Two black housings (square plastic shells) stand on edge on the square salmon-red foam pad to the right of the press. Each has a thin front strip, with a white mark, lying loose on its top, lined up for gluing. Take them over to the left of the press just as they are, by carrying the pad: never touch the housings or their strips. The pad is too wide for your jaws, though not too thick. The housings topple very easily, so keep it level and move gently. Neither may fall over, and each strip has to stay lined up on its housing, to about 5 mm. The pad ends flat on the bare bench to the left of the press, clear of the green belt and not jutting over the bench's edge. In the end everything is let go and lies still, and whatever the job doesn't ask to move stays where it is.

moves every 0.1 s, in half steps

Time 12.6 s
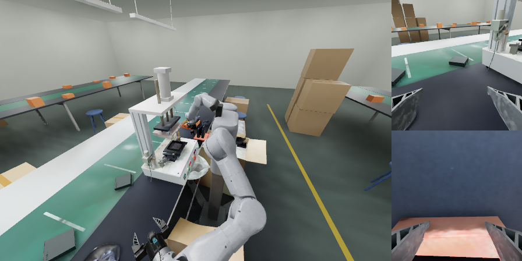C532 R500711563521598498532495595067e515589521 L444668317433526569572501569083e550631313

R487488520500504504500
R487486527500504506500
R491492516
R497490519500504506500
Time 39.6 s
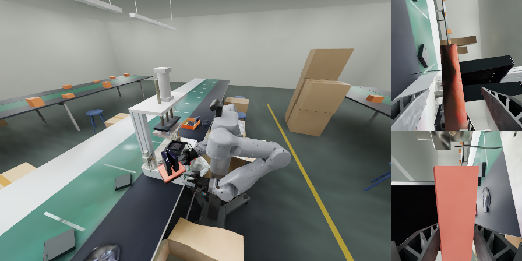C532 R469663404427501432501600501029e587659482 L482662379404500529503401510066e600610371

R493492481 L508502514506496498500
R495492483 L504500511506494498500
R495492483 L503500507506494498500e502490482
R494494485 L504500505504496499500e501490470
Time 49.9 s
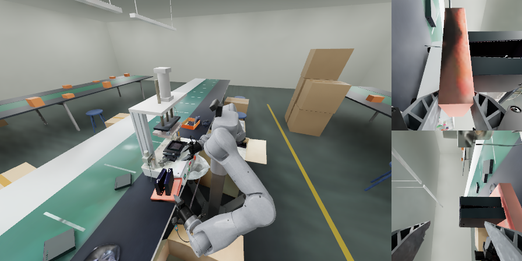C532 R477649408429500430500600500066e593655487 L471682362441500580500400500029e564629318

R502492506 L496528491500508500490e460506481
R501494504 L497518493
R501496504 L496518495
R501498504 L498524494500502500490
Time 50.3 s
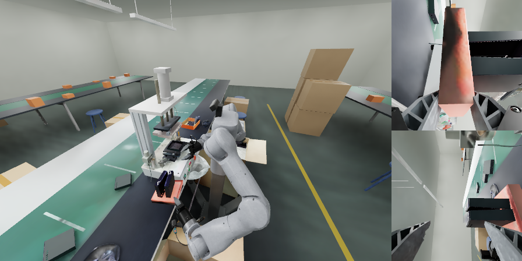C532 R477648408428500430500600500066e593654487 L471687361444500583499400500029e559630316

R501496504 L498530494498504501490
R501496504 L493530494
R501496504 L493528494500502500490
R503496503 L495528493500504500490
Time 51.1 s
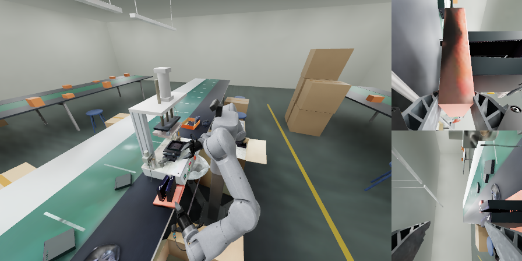C532 R478646408429500430500600500066e594654488 L471698361448501585499400500029e551637317

L493528494501502502490
R501498504 L495526493
L493524494498502501490
L496516495
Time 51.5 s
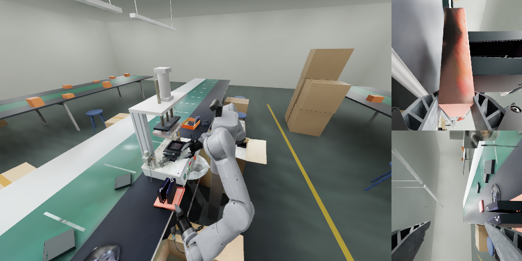C532 R478646409429500430500600500066e594654488 L471703360450500586500400500029e546641319

L496512495
L496514495
L496518495500500500490e477508501
L497516497e475508501
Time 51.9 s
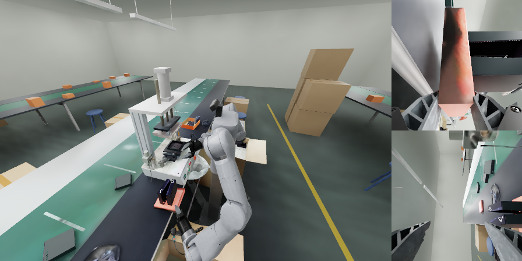C532 R478646409428500430500600500066e594654488 L471706360450500587500400500029e543642319

R500498500 L496514495500502500490
L494512496
L494512496
L496510495
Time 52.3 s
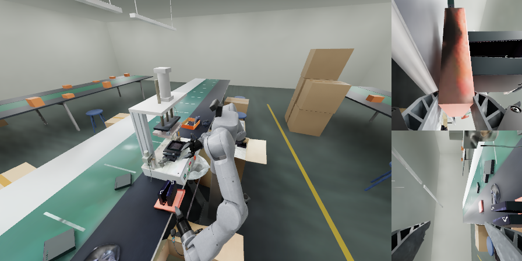C532 R478646409428500430500600500066e594654488 L471708360451500587500400500029e540644320

L497506497
L497506497
L497508497
L497510497
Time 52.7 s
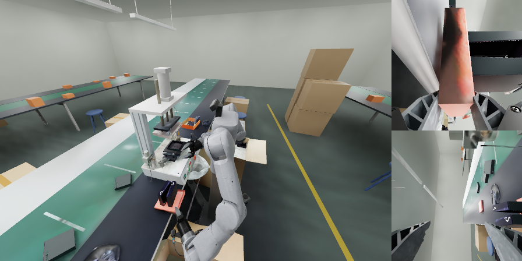C532 R478646409428500430500600500066e594654488 L471710360451500587500400500029e539645321

L497508497
L497508497e483502500
L497510497500500500490e482502498
L499510496
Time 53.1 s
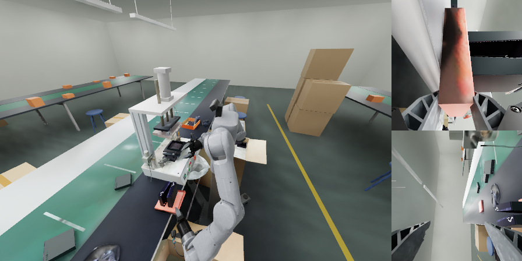C532 R478646409428500430500600500066e594654488 L471711360452500588499400500029e537646321

L496508495
L496506495
L497506497
L497508497
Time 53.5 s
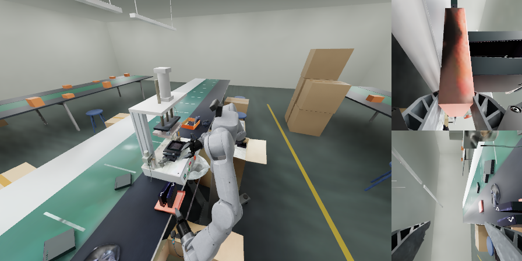C532 R478646409428500430500600500066e594654488 L471712360452499588500400499029e536646322

L499506498
L499506498
L499506498
L501506497
L501506497
L501504497
L501504497
L501504497
L501504497
L501504497
L501504497
L501504497
L501504497
L501504497
L501504497497500499522
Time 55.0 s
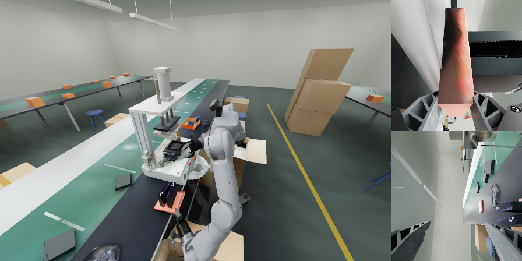C532 R478646409428500430500600500066e594654488 L470712360451499587500400499032e535647322

L501504497497500499522
L502502499500500500514
hold
hold
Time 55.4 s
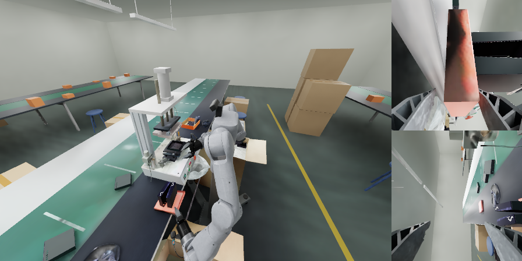C532 R478646409428500430500600500066e594654488 L471713359451500587500400500049e536646322

hold
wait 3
L506498498497496499500
L513496495497490497500
L530494488493480494500
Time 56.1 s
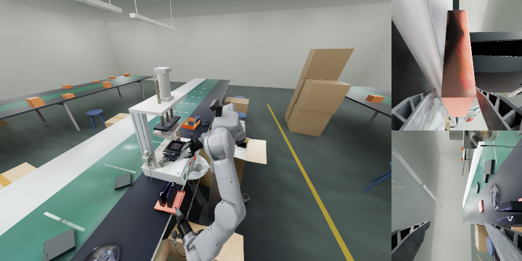C532 R478646409428500430500600500066e594654488 L472712359447502584499400502049e541644321

L539492484491474493500
L543486494490472491500
L536484505489472489500
L528476521491472488500
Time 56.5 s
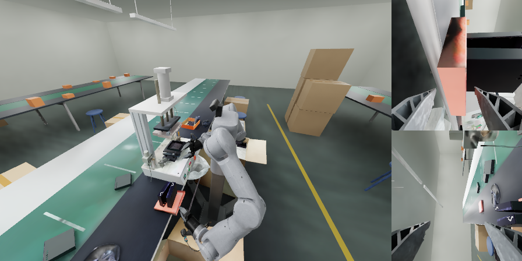C532 R478646409428500430500600500066e594654488 L478710359431513572491401509049e559635320

L520470533490472487500
L512468536490474487500
L507470534491478488500
L496482523496486495500
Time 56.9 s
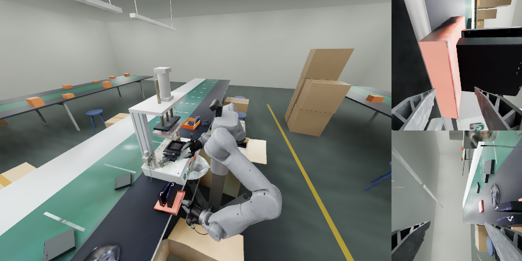C532 R478646409428500430500600500066e594654488 L479705365422524558481403514049e573627324

L486490514499494498500
L481498506
L480496504
L480498504
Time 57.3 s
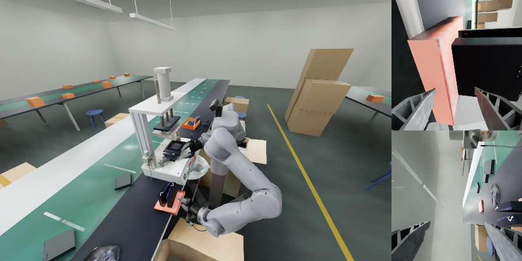C532 R478646409428500430500600500066e594654488 L476705367421525556480403514049e573627325

L478498504
L476498505
L474498506
L475498508
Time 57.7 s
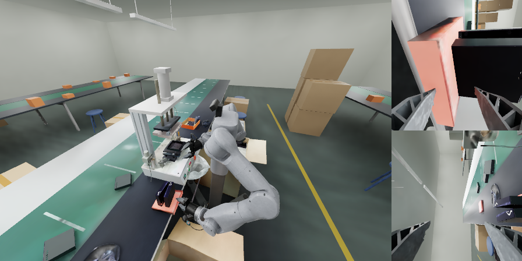C532 R478646409428500430500600500066e594654488 L472705368421525556480403514049e572629325

L475496508
L475496508
L473498509
L475498508
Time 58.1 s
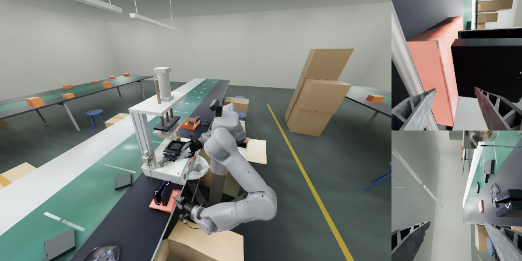C532 R478646409428500430500600500066e594654488 L467705369421525556480403514049e570632325

L479498506
L484498504
L486498503
L488500503
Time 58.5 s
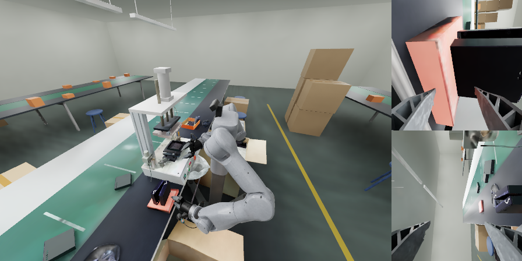C532 R478646409428500430500600500066e594654488 L464705370421525556480403514049e569633325

L486500503
L488500503
L490500502
L492500501
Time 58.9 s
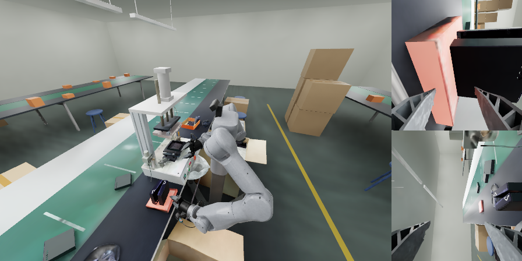C532 R478646409428500430500600500066e594654488 L462705371421524556480403514049e568634325

L494500502
hold
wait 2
L504498499
L507498497
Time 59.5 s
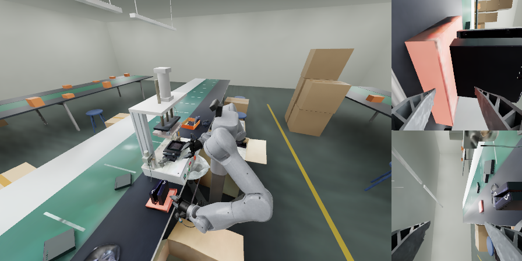C532 R478646409428500430500600500066e594654488 L462705371421524556480403514050e568634325

L520490492
L530484488499500498500
L536468483494500491500
L539452478490500487500
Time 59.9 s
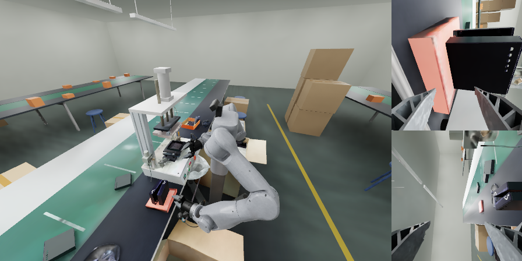C532 R478646409428500430500600500066e594654488 L467700369422528556477404516050e572626323

L535434473486500482500
L532426472482500477500
L527426476484502481500
L526434479486502482500e549436532
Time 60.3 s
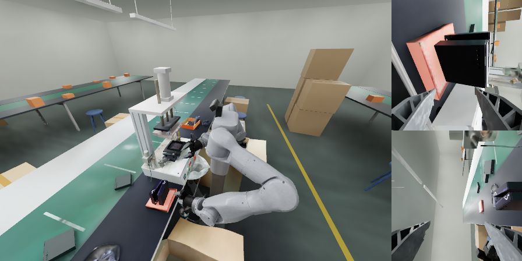C532 R478646409428500430500600500066e594654488 L473686364428546552463411526050e579608321

L517458484490502487500e548478545
L505472485494498496500
L501488491
L501496497e509504512
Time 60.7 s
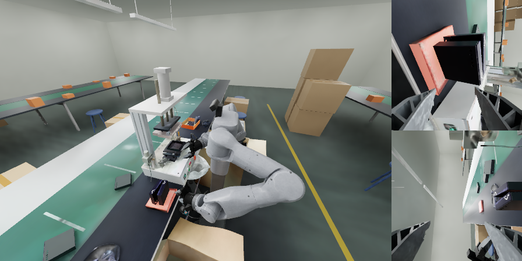C532 R478646409428500430500600500066e594654488 L475682362430550551459414529050e584605326

Le506508510
hold
hold
hold
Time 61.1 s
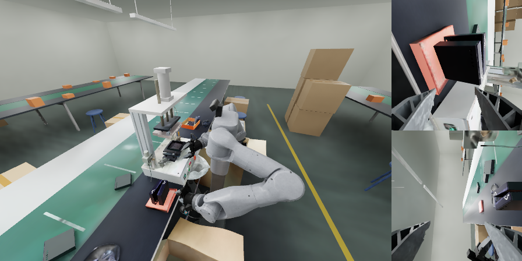C532 R478646409428500430500600500066e594654488 L475681362430550550459414529050e585606327

hold
hold
hold
hold
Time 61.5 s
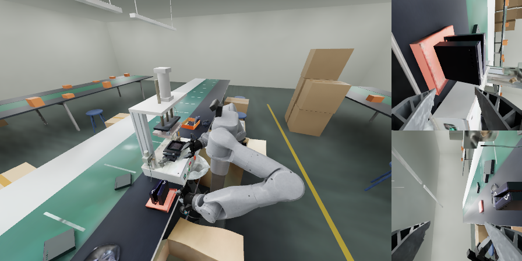C532 R478646409428500430500600500066e594654488 L475681362430550550459414529050e585606327

hold
hold
hold
hold
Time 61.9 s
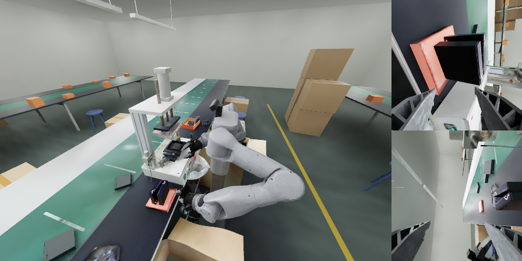C532 R478646409428500430500600500066e594654488 L475681362430550550459414529050e585606327

hold
hold
hold
hold
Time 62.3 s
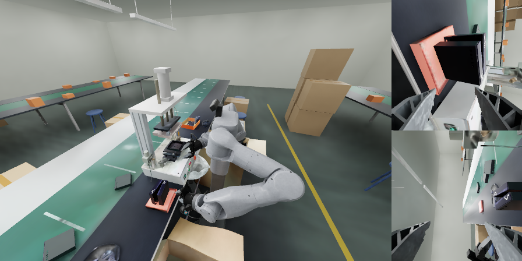C532 R478646409428500430500600500066e594654488 L475681362430550550459414529050e585606327

done
